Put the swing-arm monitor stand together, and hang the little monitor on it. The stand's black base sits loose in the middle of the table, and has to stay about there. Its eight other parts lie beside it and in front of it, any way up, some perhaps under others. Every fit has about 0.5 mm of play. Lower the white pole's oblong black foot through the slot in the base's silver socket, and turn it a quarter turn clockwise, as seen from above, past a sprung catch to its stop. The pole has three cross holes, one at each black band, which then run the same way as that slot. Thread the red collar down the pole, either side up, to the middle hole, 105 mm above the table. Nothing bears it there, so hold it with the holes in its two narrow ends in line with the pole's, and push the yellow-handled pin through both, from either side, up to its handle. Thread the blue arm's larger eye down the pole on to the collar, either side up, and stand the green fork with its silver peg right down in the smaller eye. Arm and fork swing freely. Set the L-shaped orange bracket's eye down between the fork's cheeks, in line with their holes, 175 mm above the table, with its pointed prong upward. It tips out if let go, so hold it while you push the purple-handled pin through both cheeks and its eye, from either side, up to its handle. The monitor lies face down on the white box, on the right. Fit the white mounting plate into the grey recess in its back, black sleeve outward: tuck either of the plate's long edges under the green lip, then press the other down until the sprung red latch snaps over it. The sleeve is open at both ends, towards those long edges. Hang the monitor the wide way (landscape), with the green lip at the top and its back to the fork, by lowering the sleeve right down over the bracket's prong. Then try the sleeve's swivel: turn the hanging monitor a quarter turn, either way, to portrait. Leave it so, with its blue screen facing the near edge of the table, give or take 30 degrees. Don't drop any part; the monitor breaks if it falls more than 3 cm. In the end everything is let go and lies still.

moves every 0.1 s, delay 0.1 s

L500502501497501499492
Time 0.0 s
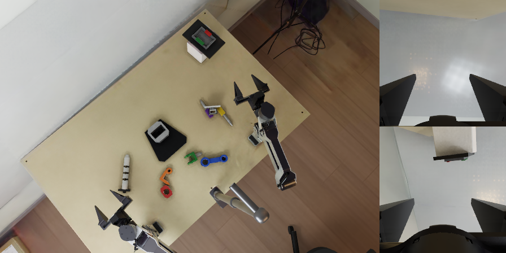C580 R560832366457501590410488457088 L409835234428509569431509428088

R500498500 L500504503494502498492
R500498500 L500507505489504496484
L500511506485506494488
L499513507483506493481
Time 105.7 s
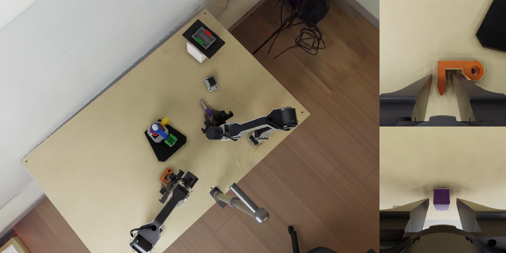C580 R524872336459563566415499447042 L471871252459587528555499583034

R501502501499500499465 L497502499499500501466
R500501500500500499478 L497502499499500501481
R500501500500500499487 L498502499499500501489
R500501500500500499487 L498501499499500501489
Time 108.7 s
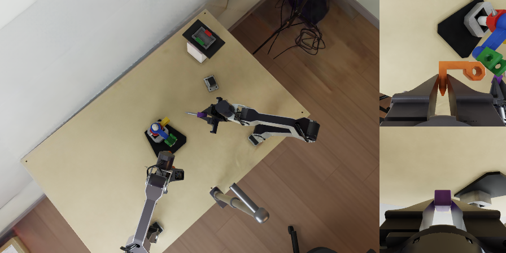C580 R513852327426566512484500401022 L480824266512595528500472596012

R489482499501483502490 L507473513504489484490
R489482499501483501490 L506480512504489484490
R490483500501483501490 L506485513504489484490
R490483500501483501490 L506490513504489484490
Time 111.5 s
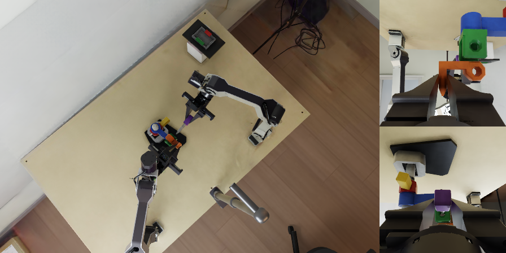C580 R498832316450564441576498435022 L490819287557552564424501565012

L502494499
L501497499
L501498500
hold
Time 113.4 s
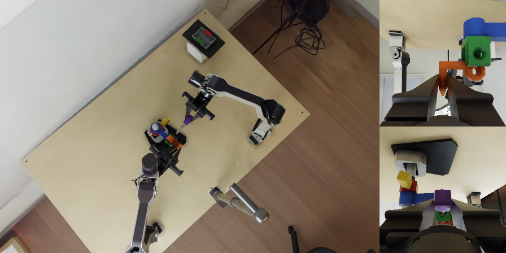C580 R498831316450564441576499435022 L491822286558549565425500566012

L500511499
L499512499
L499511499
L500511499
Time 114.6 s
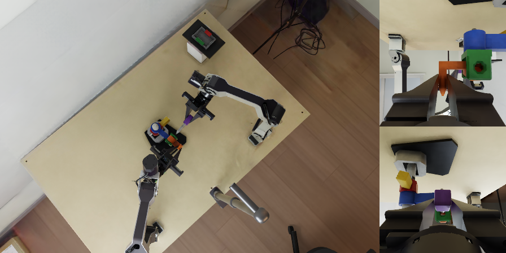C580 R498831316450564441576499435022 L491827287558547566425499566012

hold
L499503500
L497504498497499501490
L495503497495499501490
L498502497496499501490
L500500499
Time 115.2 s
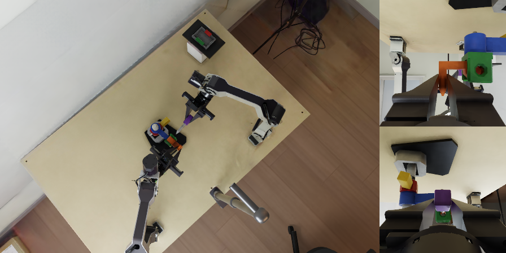C580 R498831316450564441576499435022 L491828286558550565425501566012

L502501501
L502501502
L501502502
L500502503
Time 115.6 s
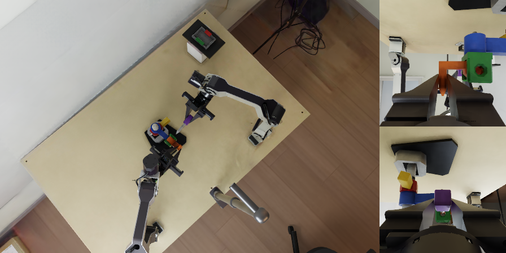C580 R498831316450564441576499435022 L490828286557551565424501565012

L499502503
L497502502
L497502500
L497503498
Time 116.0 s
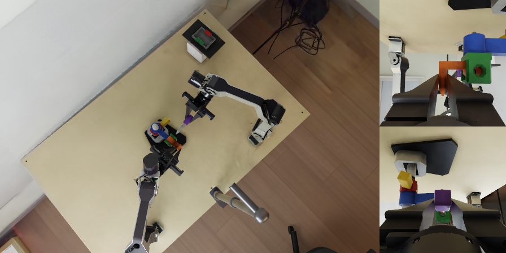C580 R498831316450564441576499435022 L490828286557551565424502565012

L500505498
L501508499
L501509499
L501507498
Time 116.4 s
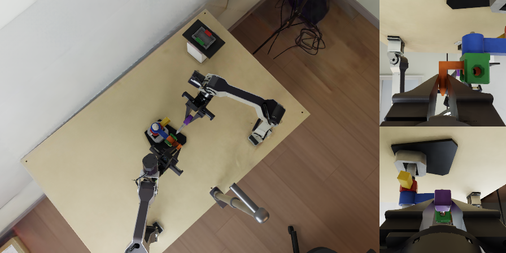C580 R498831316450564441576499435022 L490828287557550566424501565012

L500506498
L500506498
L500506498
L500506498
L500506498
L500506498
L500505498
L500505498
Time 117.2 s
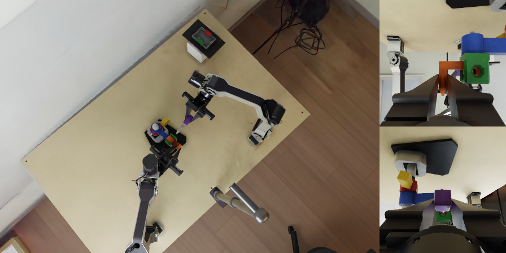C580 R498831316450564441576499435022 L490829287557549566424500565012

L500505499
R498500498 L500503499
R495500496 L500501499
R495500495 L500500499
R495500495
R495501495
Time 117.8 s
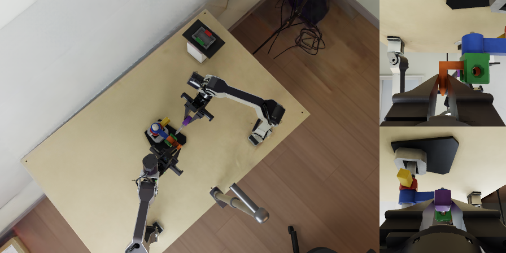C580 R497831315450564441576500435022 L490829287557549566424500565012

R495501494
R495501494
R495501494
R496501495
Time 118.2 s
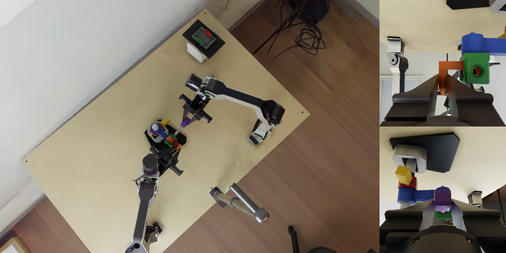C580 R495831313450564442576500435022 L490829287557550566424500565012

R496501495
R495502494
R495502494
R495502495
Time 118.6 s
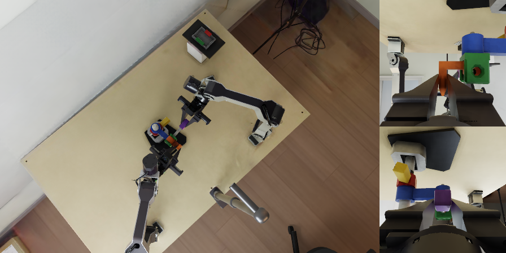C580 R493831311450564442576500435022 L490829287557550566424500565012

R494502497
R494500496
R495499495
R495500493
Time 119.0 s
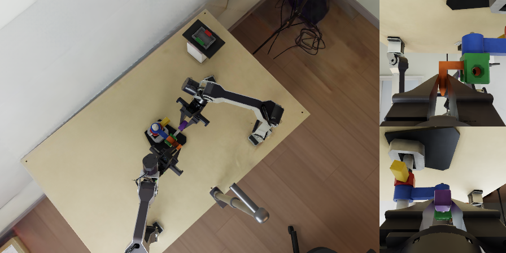C580 R492831309450564441576499435022 L490829287557550566424500565012

R495501492
R494503492
R494504493
R492503492
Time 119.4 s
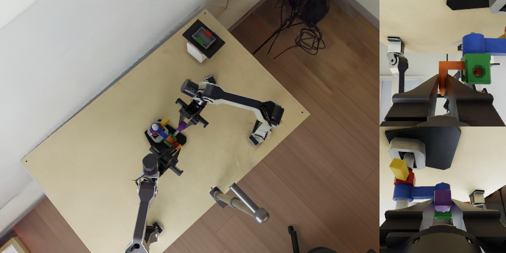C580 R491831308450564443575500434022 L490829287557550565424500565012

R493503494
R493501495
R493500494
R495500494
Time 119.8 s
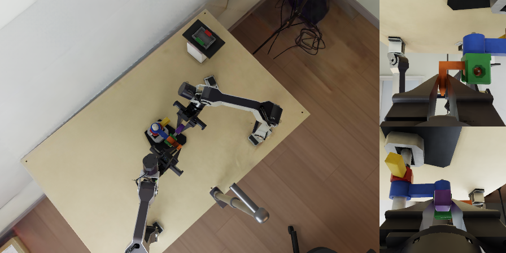C580 R489831306450564442576500435022 L490829286557550565424501566012

R496500493
R496502493
R495503493
R495504495
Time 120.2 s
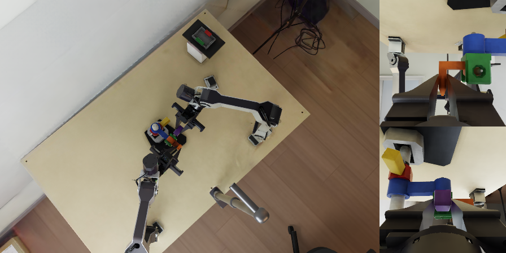C580 R488831304450564442576500435022 L490829287557550565424501566012

R493503495
R493502493
R492501492
R500500500500500500490 L500500500
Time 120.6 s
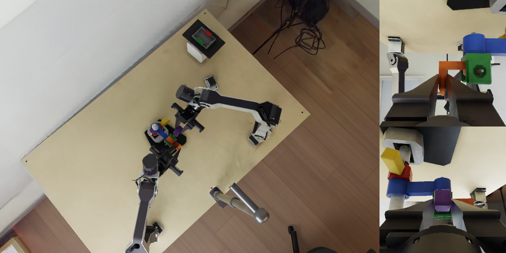C580 R487831303450565442575499434022 L490829286557550565424501565012

R500500500
hold
hold
R498503500499499500490 L501499500
R497505501 L502499501501501500490
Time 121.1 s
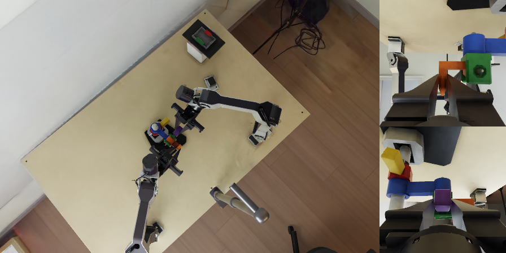C580 R487831303450565443575500434022 L490829286557550565424501565012

R497503500 L502499501
R497501500
R498500499
R499500498
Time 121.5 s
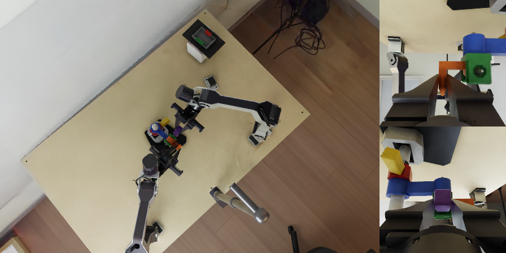C580 R487831304450564442576499434022 L490829286557550565424501565012

R499501497
R499502496
R499503496
R498504496
R496504496
R495503497
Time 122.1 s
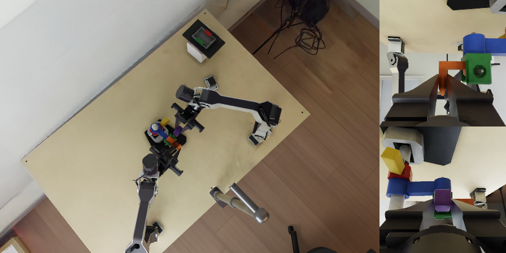C580 R487831303450564442575500434022 L490829286557550565424501565012

R493502495
R491502494
R492502493
R500500500500500500490 L500500500500500500490
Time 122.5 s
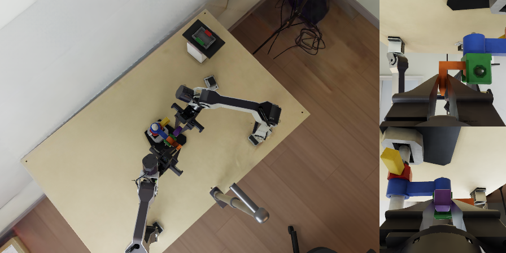C580 R487831303450564442575499434022 L490829286557550565424501565012

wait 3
R500501499 L500499500
R501500498 L500498499
R501500497 L500497500
R500501496 L499497500
R499500497 L499497500
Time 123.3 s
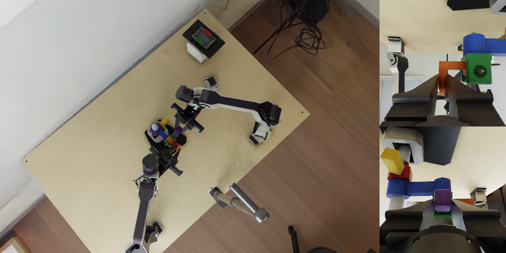C580 R487831303450564442575499434022 L490829286557550565424501565012

R497500497 L499497500
R497499496 L500497500
R496498496 L500497500
R497498494 L500498500
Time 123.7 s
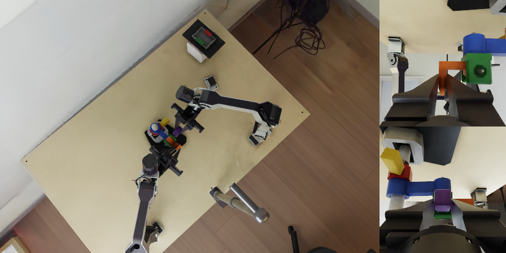C580 R487831303450565443575499434022 L490828286557551565424501565012

R497498493 L500498500
R497500492 L500498500
R497501491 L500498500
R496501492 L500498501
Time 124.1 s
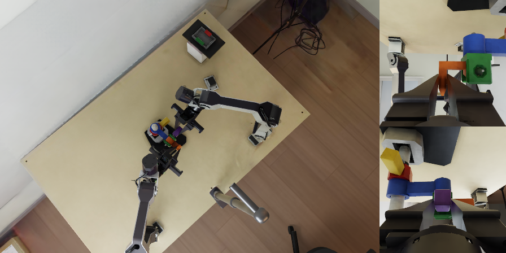C580 R487831303450565443574499433022 L490828286557551565424501565012

R494502493 L500498501
R494501492 L500498501
R494500492 L500498501
R494500492 L501498501
R495500492 L501498501
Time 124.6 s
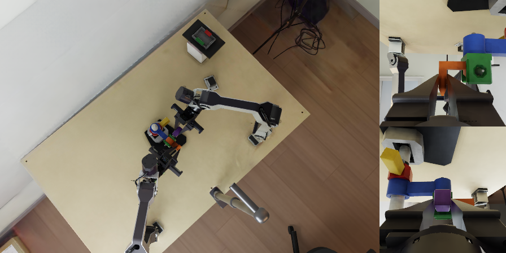C580 R486831303449565444574499433022 L489828286557551565424501565012

R495500492 L501497501
R495500492 L501498501
R495500492 L501498502
R495500492 L501498502
R495500492 L501498502
R495500492 L501498502
R497498493 L503495501502502500490
R499496494499497501490 L506493501503504500490
R499496494499497501490 L506493501502503500490
R498497494498497502490 L505494501502503499490
R499497497498497502490 L502493501503502499490
R499497497499497501490 L502493500503503499490
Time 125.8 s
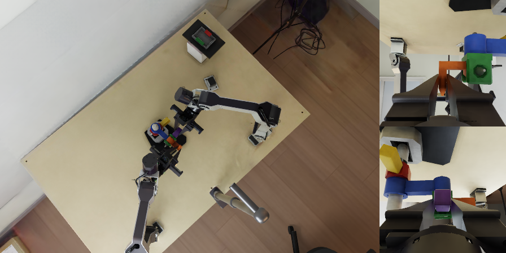C580 R486831302450565443575499434022 L490829286558551564425502566012

R499496497 L502493500503503500490
R498496497501498499490 L502494500503503500490
R498496496502497499490 L502494500502503500490
R497497496500497501490 L501495500502503500490
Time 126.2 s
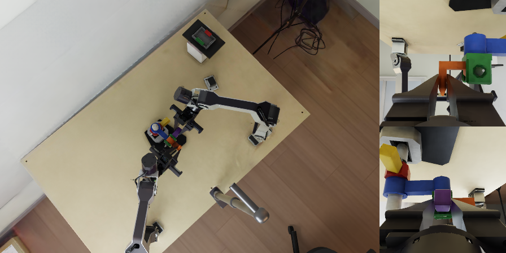C580 R486831302452566442576498435022 L490828286559551563426501568012

R497498496499497502490 L501496500502503500490
R497498496498498503490 L502497499
R497498496497498504490 L502497500
R497498495498499502490 L502497500
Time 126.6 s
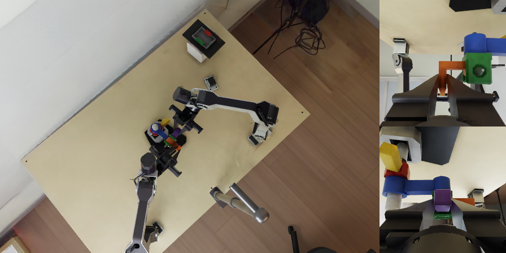C580 R486831302452565441577498436022 L490828285559551562427502569012

R497497495500499501490 L503497501502501499490
R497496495501499501490 L503496501
R497496494502499500490 L503496501
R497496494501499501490 L503496500501500500490
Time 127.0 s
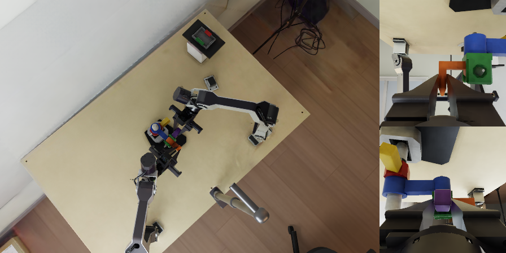C580 R485831301452566441577498436022 L490829285559551562427502568012

R497497494499499502490 L503496501
R497497494499499503490 L503496501
R497497494499499503490 L503496500
R498497494 L503496500
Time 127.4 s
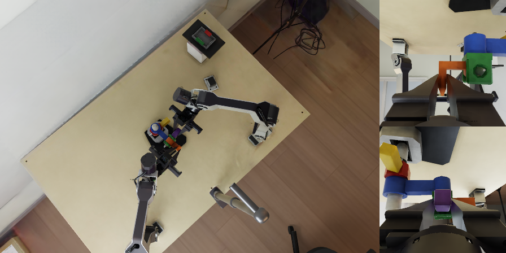C580 R485831301452566442576498435022 L490829285559552562427501568012

R498497494 L503496501
R497497495 L503496501
R497497495 L503496501
R497497495 L503496501
R497497495 L503496501
R499498497500499501514 L501498500501501500514
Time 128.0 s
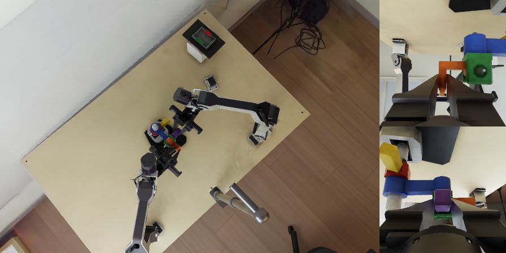C580 R485831301451565442576499435022 L490829285559552562427501568012

R500500500500500500511 L500500499500500500511
R501502500500500499509 L499500500500500500510
R502503502 L496500502
R502503502 L495500502
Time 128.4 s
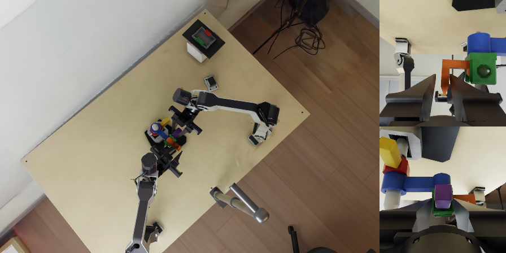C580 R485830300451565441577500436032 L491829285561551561428502569023

R502503502 L495500502
R502503502 L495499502
R505493506 L490494496
R507482509 L485490489
R509476514500507500507 L473487489
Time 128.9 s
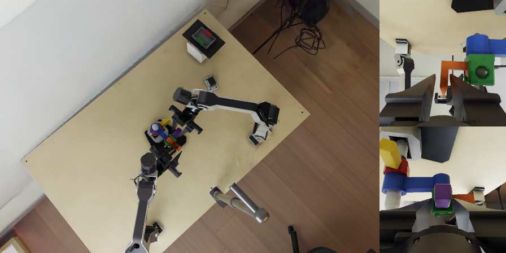C580 R485830301452565441576499436032 L490829285560552561428502570023

R511475517501513502507 L464487492
R511480514501511502500 L468491497
R512491512501511502508 L469493500
R512501514501513501507 L465495501
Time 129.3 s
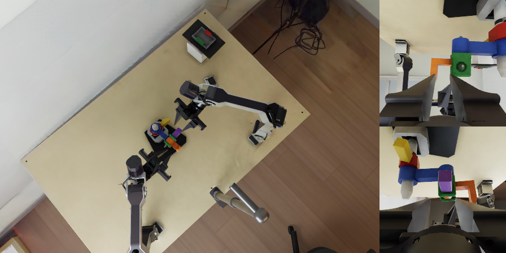C580 R488820307443564448567500426040 L479825281561551561428502570023

R513505516501513501500 L461497503
R513506516501514501508 L461499504
R513509516501515501508 L460499503
R514511514501513502500 L460499503
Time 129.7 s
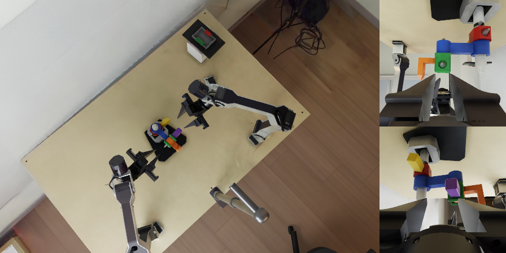C580 R492822313434564460552501415050 L466824281561550561429500570023

R515513517501515502500 L460499503498498499500
R516516520501518502500 L460499503
R513512514501513501500 L471500503
R514513514501513501500 L476501503
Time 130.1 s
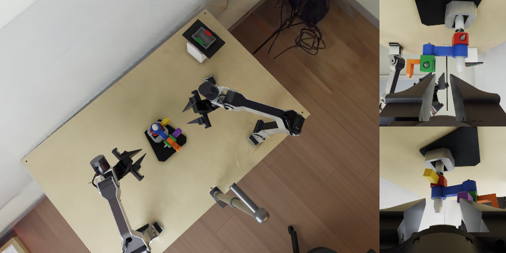C580 R496826319426562474535502406052 L453823281561551561429500570023

R515515519501517502500 L476500502
R519519522501520502500 L477500502
R519519522500521502500 L483500502
R519519522500521502500 L491500501
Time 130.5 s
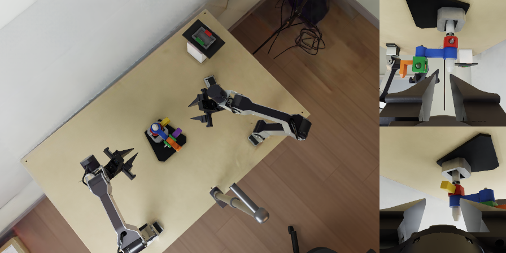C580 R501832327420560494511504401052 L444823282560551562428501569023

R519519522501520502500 L495500500
R519519521501520502500 L497500499
R519519521501520502500 L498500499
R519520521501520502500 L498499499
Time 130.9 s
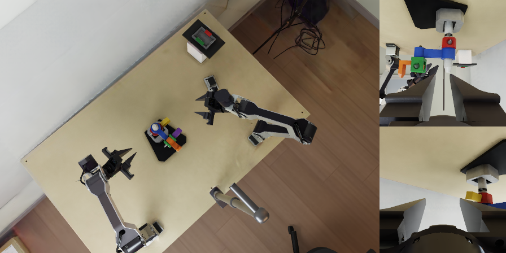C580 R507839336420557517482504402052 L443823282560551561428502569023

R519521522500520502500 L498499500
R519521522500520501500
R519521522500520501500
R519521521500520501500
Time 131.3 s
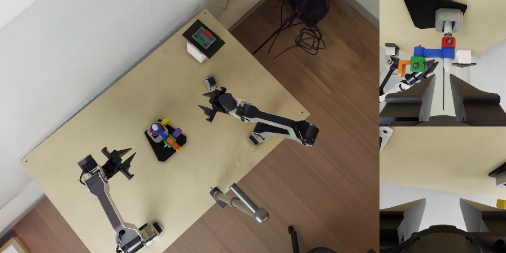C580 R514845345426554539455504411052 L443823282560551562428502569023

R519522521500520501500
R519523521500520501500
R519525520499520500500
R519526519499519499500
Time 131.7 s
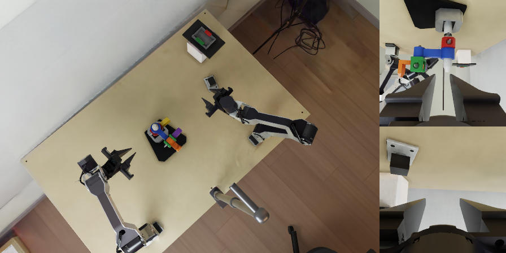C580 R519850353436551557434502425052 L443823282560551562428502569023

R518524518499517499500
R514519512499512498500
R512517510499511498500
R511514510499510499500
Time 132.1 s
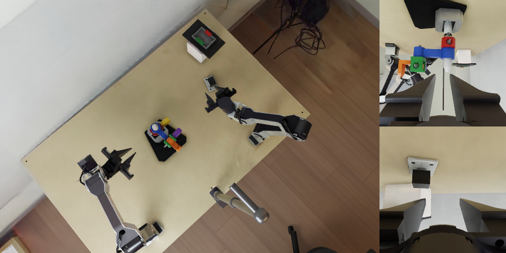C580 R525856360450550571418500443052 L443823282560551562428502569023

R510515508499509499500
R509512506500507498500
R508511504500505498500
R507509504499505499500
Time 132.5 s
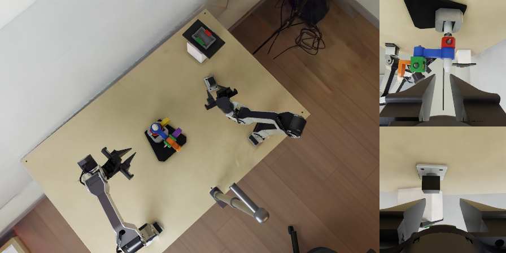C580 R527859364457549576413499451052 L443823282560551562428502569023

R508509505499506499500
R508508505500506498500
R507508505500505498500
R506508505499504499500
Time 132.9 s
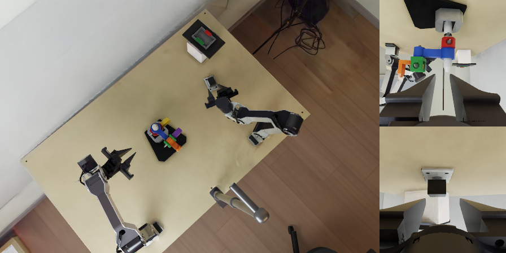C580 R529861365462549578410499457052 L443823282560551562428502569023

R505506503499503499500
R503504501
R503502500
R503503500
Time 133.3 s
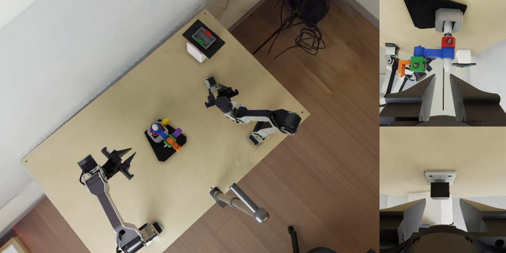C580 R530862366464550579409499459052 L443823282560551562428502569023

R503502500
R503502500
R502502500
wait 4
R499503505
R497505509501501500500
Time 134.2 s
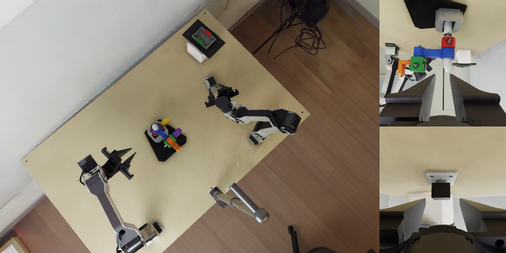C580 R530862366465550579408499460052 L443823282560551562428502569023

R496507511
R496508509
R496506508
R496504506
